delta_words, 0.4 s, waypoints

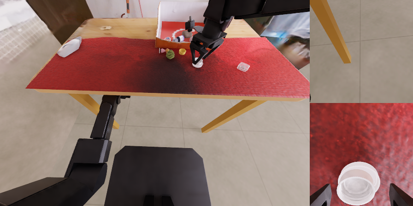R 185 257 361, 0 100 0, 79 0 61, 56. L -220 496 407, -3 50 87, 99 15 -5, 99. Base. Camera 286, 0 86 50, 100 0 0

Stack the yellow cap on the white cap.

R left 8 up 30 away 16 tipaway 9 cw 9 tipleft 3 open 2 B500500500
